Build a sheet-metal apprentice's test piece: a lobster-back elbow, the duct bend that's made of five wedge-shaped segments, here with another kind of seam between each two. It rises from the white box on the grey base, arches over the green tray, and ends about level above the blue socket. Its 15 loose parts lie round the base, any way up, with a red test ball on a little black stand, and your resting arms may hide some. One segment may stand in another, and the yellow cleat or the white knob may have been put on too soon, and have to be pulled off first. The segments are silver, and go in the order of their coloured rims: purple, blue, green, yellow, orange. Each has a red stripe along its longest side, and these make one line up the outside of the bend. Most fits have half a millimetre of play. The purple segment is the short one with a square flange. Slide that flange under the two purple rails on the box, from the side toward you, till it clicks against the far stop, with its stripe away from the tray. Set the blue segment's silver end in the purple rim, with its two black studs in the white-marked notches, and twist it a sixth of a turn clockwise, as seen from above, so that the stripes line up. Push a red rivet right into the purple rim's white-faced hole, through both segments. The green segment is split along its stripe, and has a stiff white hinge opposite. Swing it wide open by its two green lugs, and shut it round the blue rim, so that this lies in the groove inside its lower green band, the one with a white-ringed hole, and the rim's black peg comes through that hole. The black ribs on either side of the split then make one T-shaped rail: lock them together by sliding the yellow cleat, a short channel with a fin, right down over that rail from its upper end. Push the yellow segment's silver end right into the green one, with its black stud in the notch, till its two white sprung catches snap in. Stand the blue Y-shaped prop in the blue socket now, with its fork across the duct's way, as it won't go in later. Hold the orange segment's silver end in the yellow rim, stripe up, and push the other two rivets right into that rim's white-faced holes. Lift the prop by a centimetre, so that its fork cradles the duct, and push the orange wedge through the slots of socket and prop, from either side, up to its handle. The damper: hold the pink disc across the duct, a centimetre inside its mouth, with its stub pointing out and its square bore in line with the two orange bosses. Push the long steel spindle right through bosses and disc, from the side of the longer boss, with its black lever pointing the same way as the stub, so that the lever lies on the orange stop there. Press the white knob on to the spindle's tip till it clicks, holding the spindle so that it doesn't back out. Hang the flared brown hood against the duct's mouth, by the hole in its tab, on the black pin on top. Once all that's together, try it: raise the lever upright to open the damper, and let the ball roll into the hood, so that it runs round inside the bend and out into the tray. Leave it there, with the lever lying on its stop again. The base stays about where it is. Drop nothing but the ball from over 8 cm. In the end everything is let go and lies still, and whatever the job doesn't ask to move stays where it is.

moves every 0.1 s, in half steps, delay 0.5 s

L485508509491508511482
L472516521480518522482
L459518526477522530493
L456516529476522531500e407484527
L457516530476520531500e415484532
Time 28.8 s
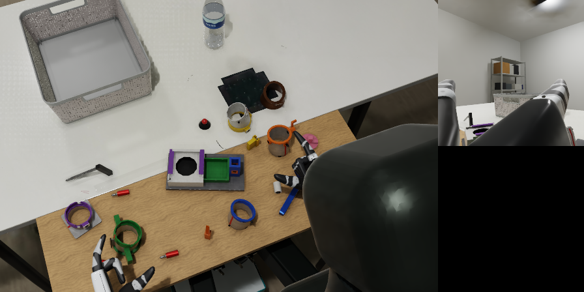C561 R539741375421452537542501591103e597766285 L453738317546445570415497553105e483758219

L455512531476518531500
L457514532474518531500
L455514531474516532500
L457516532474514532500e428470538
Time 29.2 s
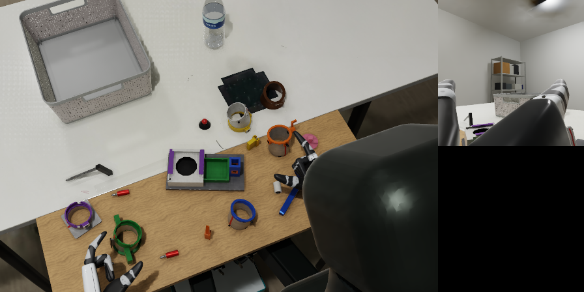C561 R539741375421452537542501591103e597766285 L447742320562464569424493565088e471755220

L459516531474514532500e433470542
L457512532476512533500
L454512533476510533500
L456512534473506534500
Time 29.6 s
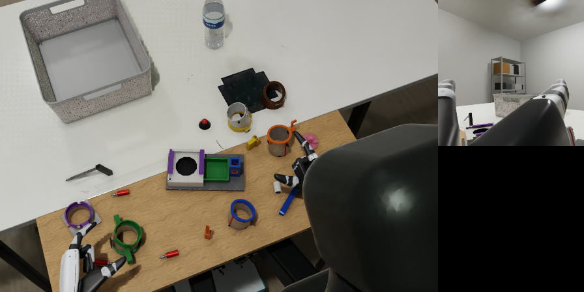C561 R539741375421452537542501591103e597766285 L440745325573485567432490573088e457751225

L457514532473506534500
L459512531474504532500
L457514532474502532500
L458512533474500532500
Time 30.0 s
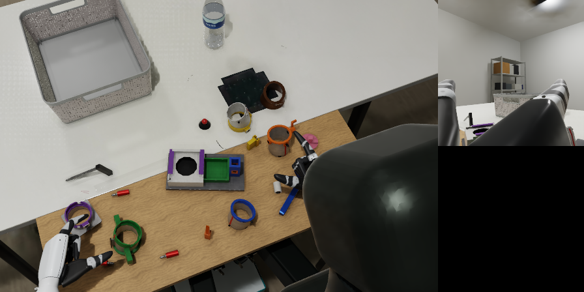C561 R539741375421452537542501591103e597766285 L432750330579513560441490580088e445745231

L458512535474498532500
L461510532476496531500
L468508530480494527500
L478506523485496520500
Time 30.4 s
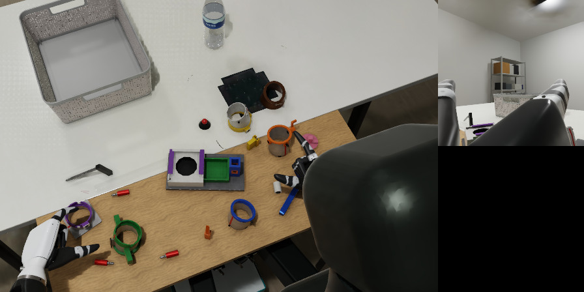C561 R539741375421452537542501591103e597766285 L424754335574542553445493583088e435738238

L486508518490498513500
L490512513492496510500
L493514512493496508500
L498514510493498506500
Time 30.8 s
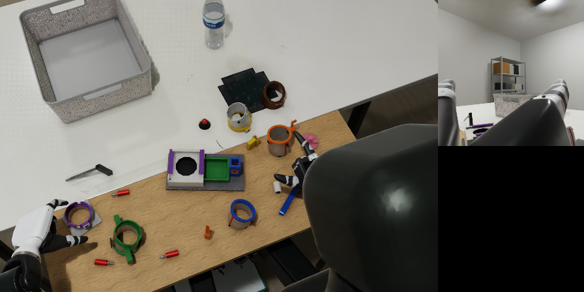C561 R539741375421452537542501591103e597766285 L416759341561565545443496582088e429733246

L498514510493498506500
L496514509493498506500
L498514510496498505500
L500510506
